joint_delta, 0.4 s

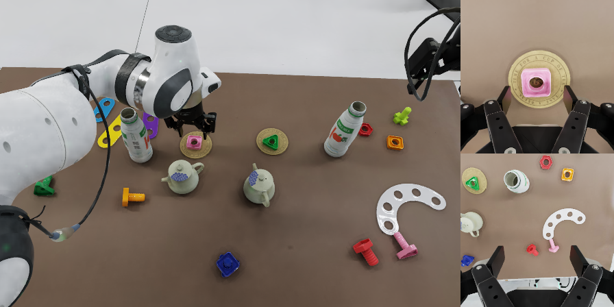R joints 3 -3 1 -95 -1 94 8, 544 -355 362, 3 -1 -100, -5 -100 1, 88. L joints -25 34 -4 -88 2 121 -20, 643 123 52, 0 0 -100, -9 -100 0, 68. Camera 167 0 762, 51 2 -86, 4 -100 0

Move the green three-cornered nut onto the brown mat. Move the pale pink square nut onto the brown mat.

R514525518480499544532494 L500500500500502500499501
